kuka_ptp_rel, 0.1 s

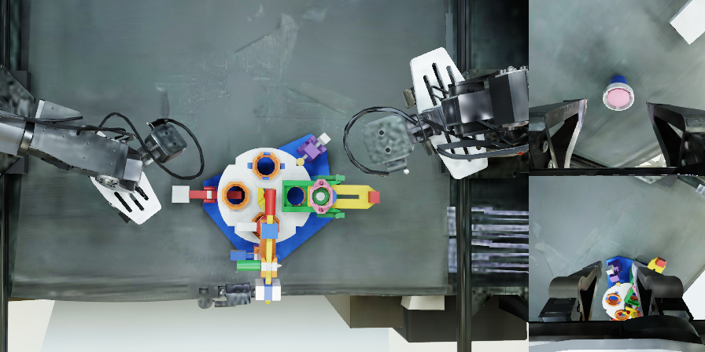R joints 9 -27 25 -3 88 -12, -26 -246 238, 5 5 -100, -93 -37 -7, 37. L joints -15 3 31 -14 65 -49, -124 204 80, -16 20 -97, -77 -63 0, 59. Camera -122 0 852, 3 -6 -100, 0 -100 6

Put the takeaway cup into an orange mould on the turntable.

R: PTP_REL {A1 -0.71, A2 -0.69, A3 0.20, A4 0.31, A5 0.27, A6 0.72}
R: GRIP(37.0)
L: GRIP(59.1)
